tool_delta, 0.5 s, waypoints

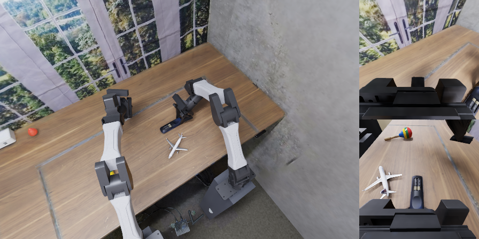R 1 974 569, -64 65 -41, -53 1 85, 38. L -275 888 572, 4 59 81, 100 1 -5, 36. Camera 991, 0 86 51, 100 0 0

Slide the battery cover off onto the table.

R498501497499500500489 L474431547527504480489
